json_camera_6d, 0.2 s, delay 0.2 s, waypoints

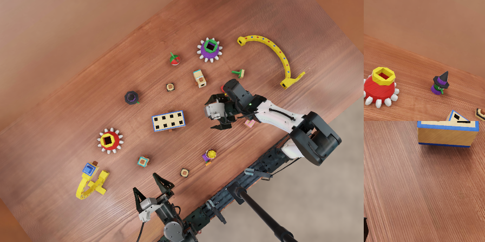R 114 -22 1220, -67 24 70, -24 -97 10, 91. L -123 212 1051, -59 -80 11, 74 -59 -32, 91. Camera 1273, 0 -9 -100
{"right": {"position": [0.114, -0.022, 1.220], "rotation": [-0.701, 0.103, -0.705, -0.239, -0.966, 0.096], "gripper": 0.091}, "left": {"position": [-0.123, 0.212, 1.051], "rotation": [-0.326, 0.106, -0.939, 0.741, -0.589, -0.323], "gripper": 0.091}}

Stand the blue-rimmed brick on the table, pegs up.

{"right": {"position": [0.101, -0.027, 1.215], "rotation": [-0.693, 0.103, -0.713, -0.241, -0.966, 0.095], "gripper": 0.091}, "left": {"position": [-0.123, 0.212, 1.051], "rotation": [-0.326, 0.106, -0.940, 0.741, -0.589, -0.323], "gripper": 0.091}}
